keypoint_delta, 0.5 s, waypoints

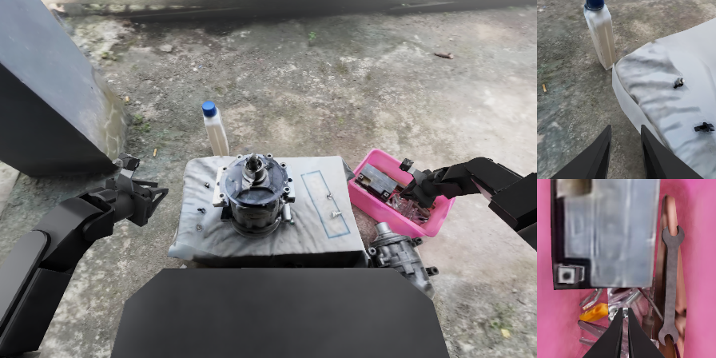R 432 678 332, -26 94 22, 67 1 75, 5. L -251 493 253, 35 65 67, 89 0 -46, 29. Base. Camera 771, 0 87 50, 100 -1 0

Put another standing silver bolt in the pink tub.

R496498506491500490509500510 L499499501506502496498502501 B500500500
